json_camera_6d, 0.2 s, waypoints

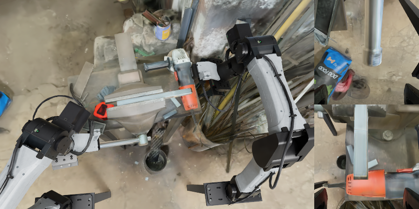R 141 -68 738, -61 30 73, -20 -95 22, 77. L -286 132 691, -29 23 93, 18 97 -18, 78. Camera 885, 4 -34 -94
{"right": {"position": [0.141, -0.068, 0.738], "rotation": [-0.766, 0.013, -0.642, -0.203, -0.953, 0.223], "gripper": 0.077}, "left": {"position": [-0.286, 0.132, 0.691], "rotation": [0.938, -0.116, 0.325, 0.183, 0.966, -0.181], "gripper": 0.078}}

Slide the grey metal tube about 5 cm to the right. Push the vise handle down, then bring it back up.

{"done": true}
